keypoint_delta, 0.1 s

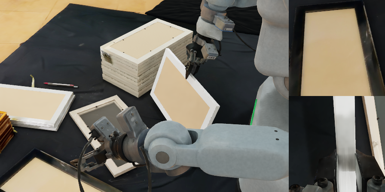R 152 662 989, -27 96 -11, -89 -30 -34, 15. L -156 661 638, -69 55 46, 58 4 82, 101. Camera 893, 0 60 80, 100 0 0

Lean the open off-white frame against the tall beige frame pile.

R497486521501499507525511521
